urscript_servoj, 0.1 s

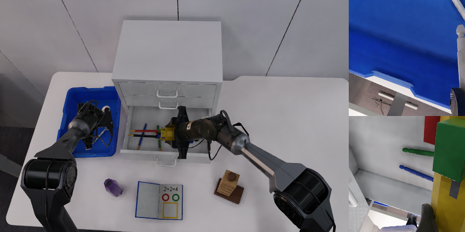R joints 40 110 -85 25 36 107, 349 58 212, 25 59 -77, -95 0 -31, 44. L joints -3 111 -72 37 51 46, 397 389 139, 18 46 -87, -92 -24 -31, 7. Camera 1 7 1014, 46 4 -89, 2 -100 -4
servoj([0.6971, 1.9181, -1.4755, 0.4378, 0.6280, 1.8611]) # right
rq_move(142) # right
servoj([-0.0517, 1.9398, -1.2513, 0.6388, 0.8859, 0.7947]) # left
rq_move(238) # left

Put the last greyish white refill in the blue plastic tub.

rq_move(255) # right
servoj([-0.0517, 1.9533, -1.2714, 0.6262, 0.9169, 0.8016]) # left
rq_move(255) # left
